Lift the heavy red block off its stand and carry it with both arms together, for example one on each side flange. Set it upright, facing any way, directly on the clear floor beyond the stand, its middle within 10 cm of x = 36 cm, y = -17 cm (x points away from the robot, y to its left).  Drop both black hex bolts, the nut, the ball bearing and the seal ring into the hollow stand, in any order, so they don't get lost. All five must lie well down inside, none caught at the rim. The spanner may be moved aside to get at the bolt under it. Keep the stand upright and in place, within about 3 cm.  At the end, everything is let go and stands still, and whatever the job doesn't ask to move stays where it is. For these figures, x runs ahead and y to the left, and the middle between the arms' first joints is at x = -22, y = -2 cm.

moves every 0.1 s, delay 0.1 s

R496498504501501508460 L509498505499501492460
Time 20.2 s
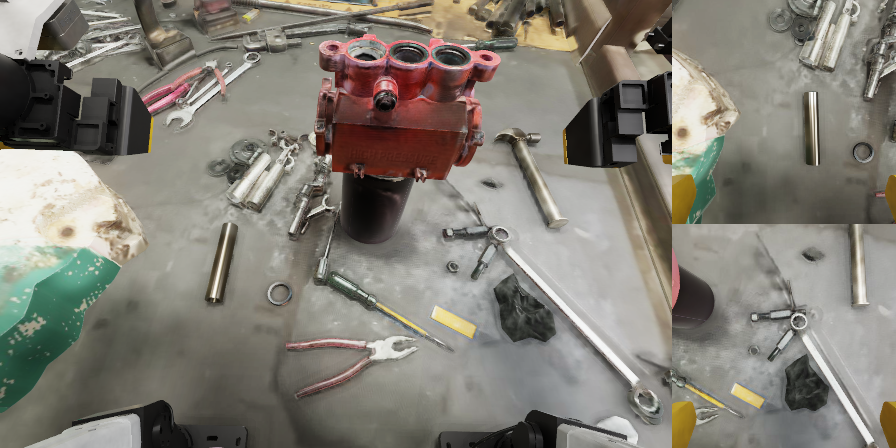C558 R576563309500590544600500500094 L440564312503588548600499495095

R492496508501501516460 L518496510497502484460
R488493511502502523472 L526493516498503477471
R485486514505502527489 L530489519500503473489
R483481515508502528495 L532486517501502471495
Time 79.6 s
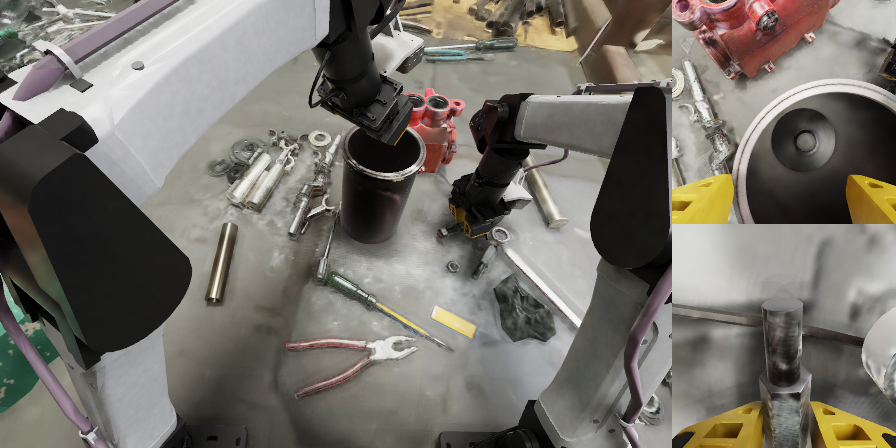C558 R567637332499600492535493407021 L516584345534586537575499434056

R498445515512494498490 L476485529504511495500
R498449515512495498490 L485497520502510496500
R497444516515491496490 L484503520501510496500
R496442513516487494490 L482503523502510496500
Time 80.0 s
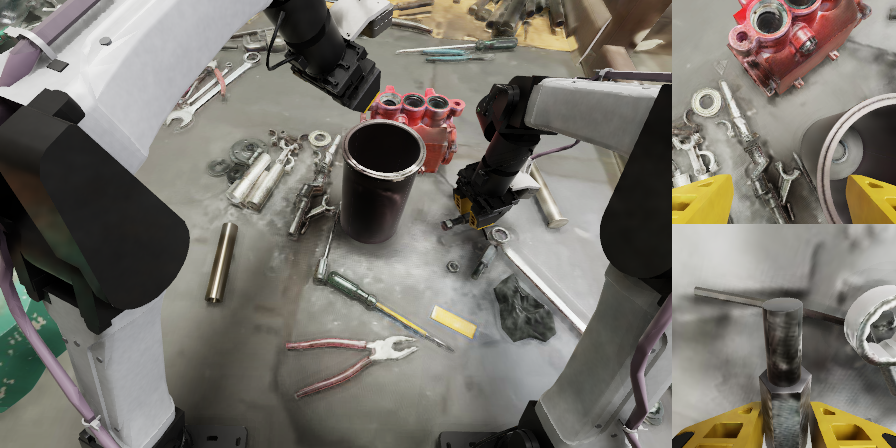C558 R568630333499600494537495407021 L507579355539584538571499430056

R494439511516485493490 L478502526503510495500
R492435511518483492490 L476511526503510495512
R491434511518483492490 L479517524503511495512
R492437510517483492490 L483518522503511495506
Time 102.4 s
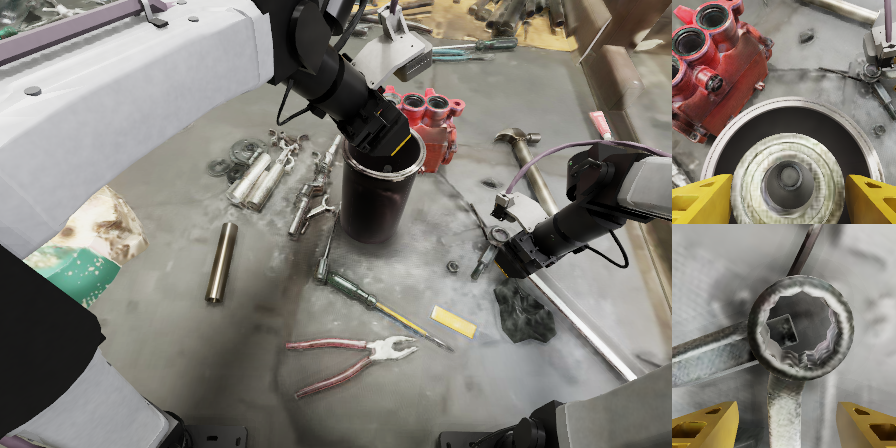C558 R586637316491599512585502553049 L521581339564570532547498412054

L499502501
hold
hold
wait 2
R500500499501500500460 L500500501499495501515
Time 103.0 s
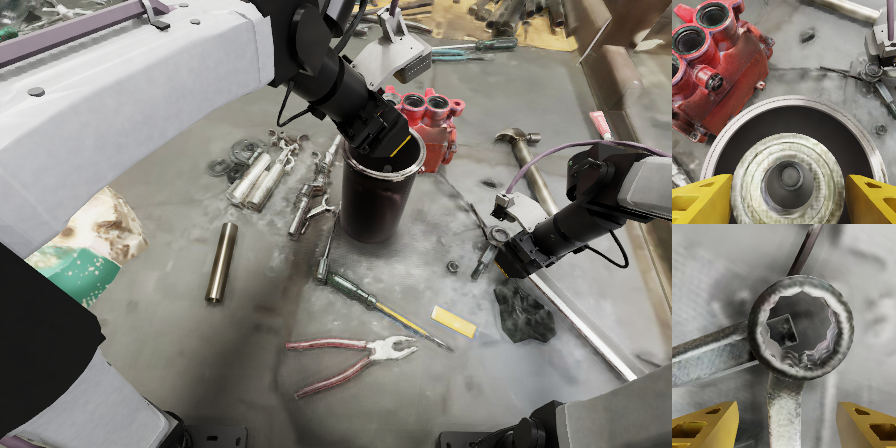C558 R586637316491599512585502553049 L521582339563570532547498412054

R500500500501500500460 L500500501498490502515
R500500499501500500473 L499500501497486503513
R500500499501500500485 L499500500497484504500
R500497499503500501486 L484496497497484504500
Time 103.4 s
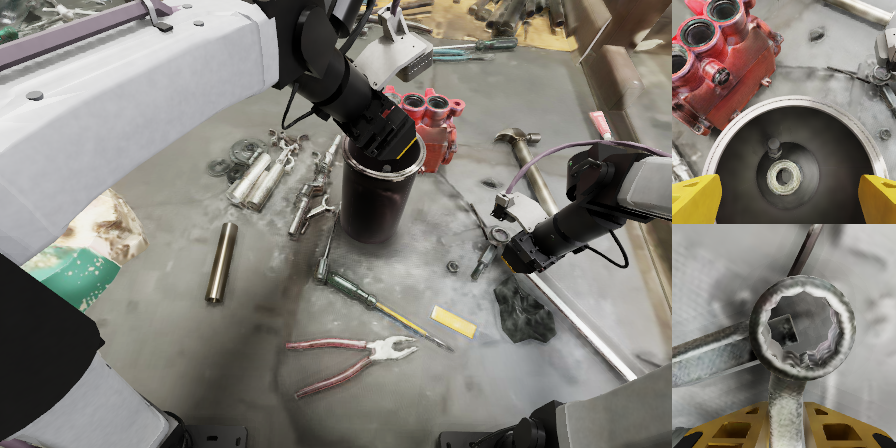C558 R586637316491599512585502553015 L521582339559572536554498416068

R500494499505500502486 L469492494497485503500
R500491499506500503490 L458489490497486503500
R499490499507499504490 L464493494498489503500
R500482498509499505490 L463497495497490503500
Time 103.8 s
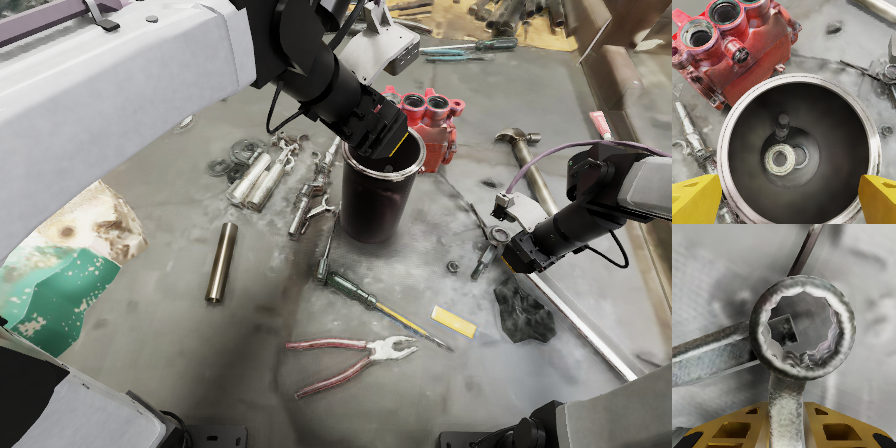C558 R586637316491599512585502553015 L514577336553573543564498423068

R501475498511499506490 L461502492495490504500
R501471497512499507490 L455502490495489504500
R500476497510498506490 L464499493497491503500
R504481501508501504490 L464499492497491503500
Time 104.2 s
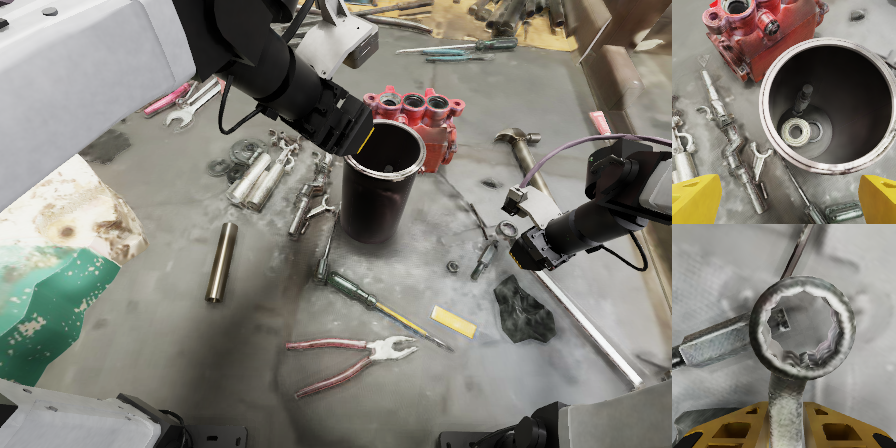C558 R587631315487597518585502553015 L502575334547575546571498430068

R509484504507504503490 L462503491496491503500
R515483507507507503490 L455505489495489504500
R514483508507507502490 L465504492496492503500
R514489509505507501490 L465503491497492503500
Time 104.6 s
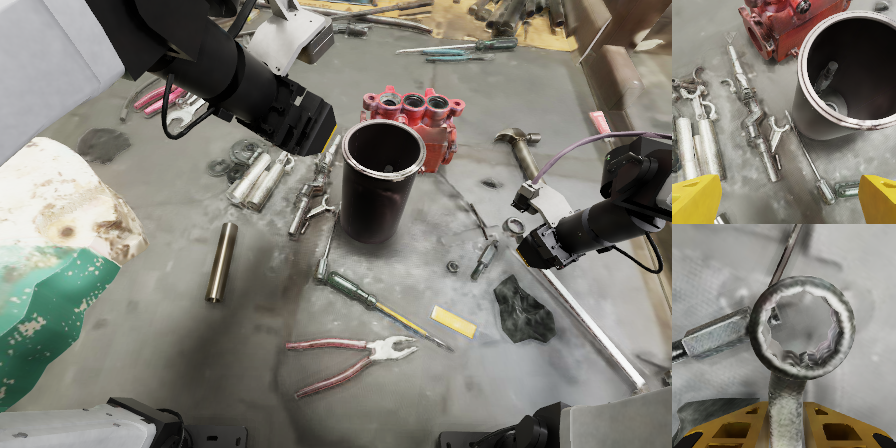C558 R589629316485596522587502549015 L489572330541577550579498439068

R514495510503507500490 L462506490496492504500
R517499512502509499490 L456507487495491504500
R516499511501508499490 L466505491496494504500
R512504509500507498490 L467505490497494504500
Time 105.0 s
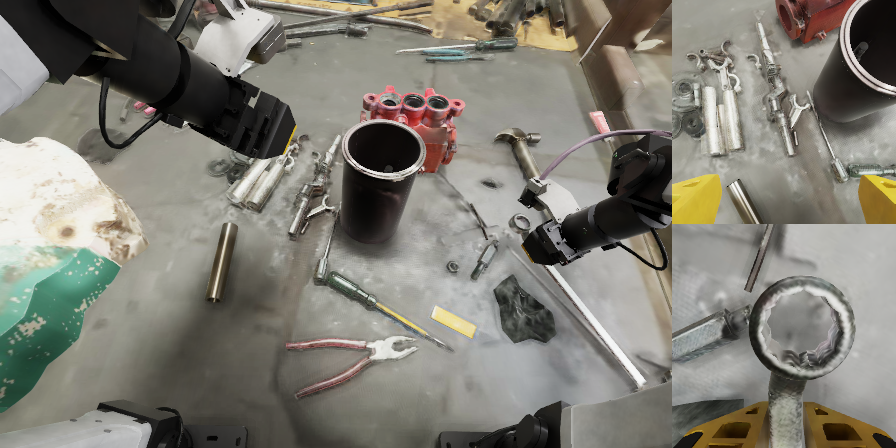C558 R592630317486597521589503546015 L478572328535578552584498446068

R510508509498505497490 L464506489496494504500
R508513508496504496490 L457506486495493504500
R506511506497504497490 L467505490496495503500
R504516505495503495490 L484506494497499502500
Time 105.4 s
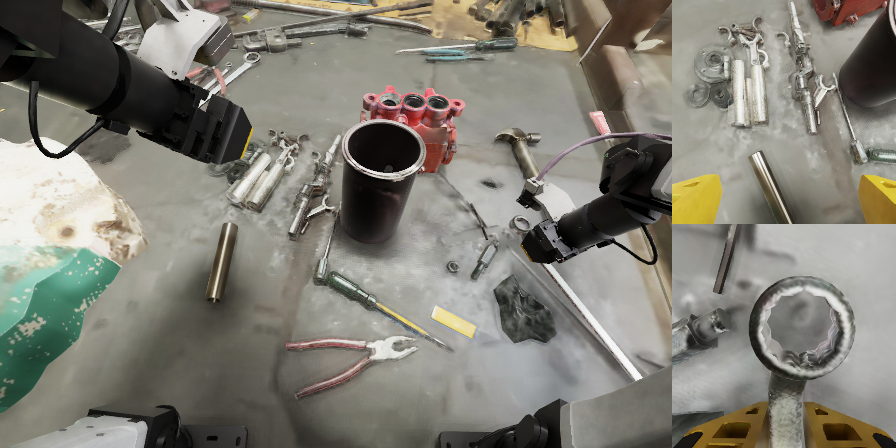C558 R594634319489598517590503543015 L466571324528580553589500455068

R504521506493503494490 L496508497497501501500
R504516505494511495490 L499509497496502500500
R505506505497519497490 L499508498496501500500
R505500504499526498520 L499507498496501500500
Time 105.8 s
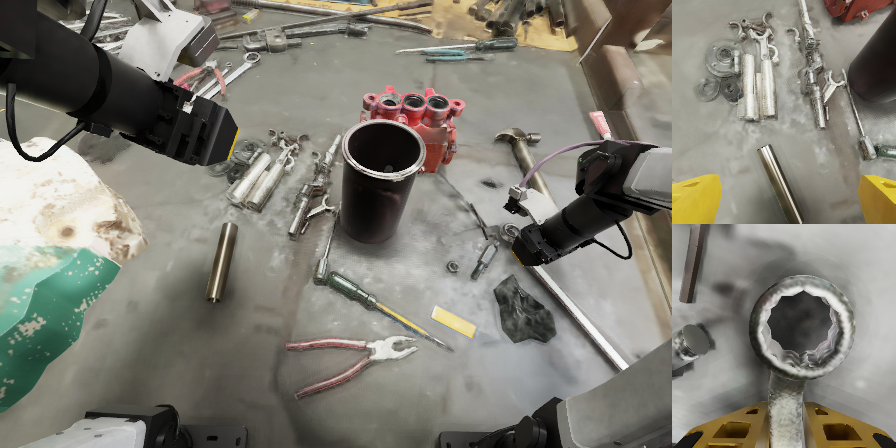C558 R593640319492599509592503540015 L463571324526580554589501455068

R505500502499529499520 L499507498496501500500
R505500501499529498515 L499507498497501500500
R506500501499529498500 L499507499497501500500
R506500500499529498500 L499507499497501500500
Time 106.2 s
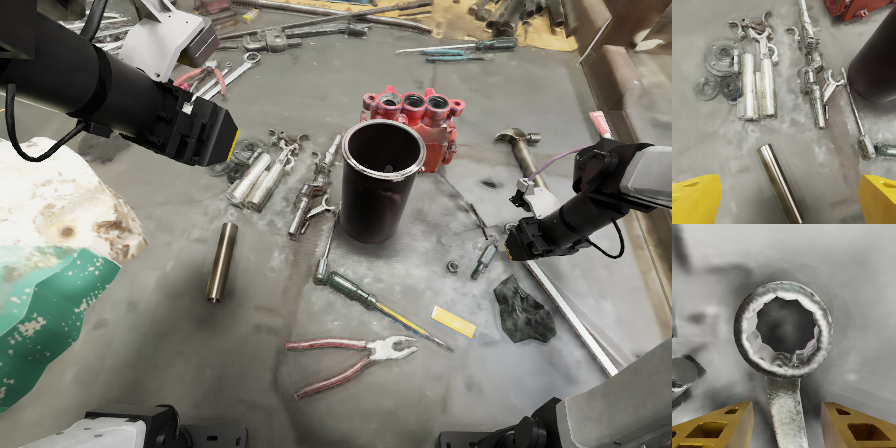C558 R593640320494599510599505515033 L463571324526580554589501455068

R506501499498530498500 L499507499497501500500
R505492498498530498500 L499507499497501500500
R505483498498530497500 L499507499497501500500
R506474500499530497500 L499507499497501500500
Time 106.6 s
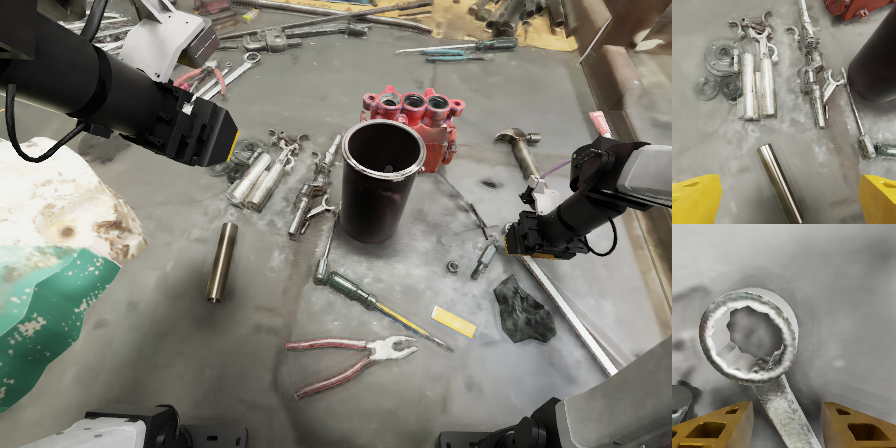C558 R593639319495600506598506483033 L463571324526580554589501455068

R507467504501530496500 L499507499497501500500
R504465504502530496500 L499506499497501500500
R501465504503529495500 L500506499
R492470501503529495500 L500505500
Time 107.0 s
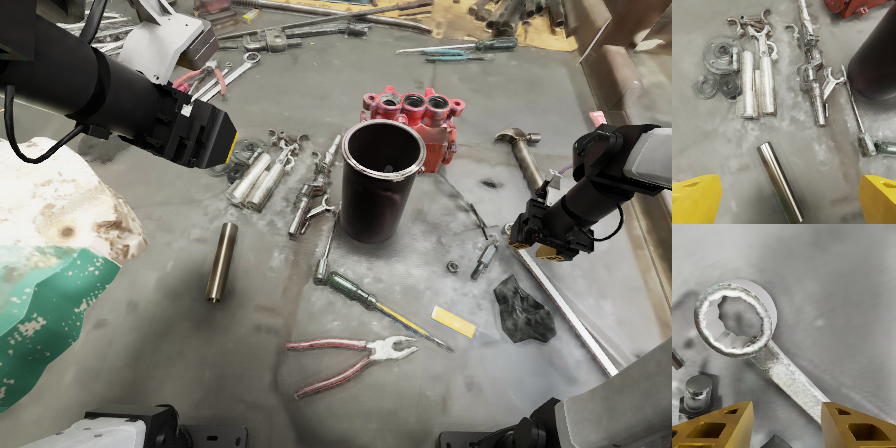C558 R592632318497600503590504457033 L463571323527581553589500455068

R484475499503530495500 L500505501
R478478496503530495500 L500504501
R475482493502531496500 L500504501
R474485488501532496500 L500504501
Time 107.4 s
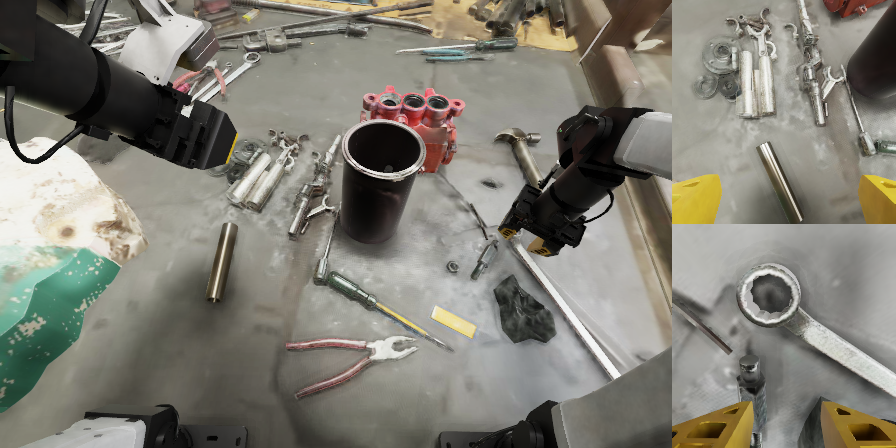C558 R584627319499600504578503438033 L463572323527581553589500454068

R473490484499532497500 L500504501
R473491484499533497500 L500504501
R474490485499533497500 L500504501
R474490485500533496500 L500503501
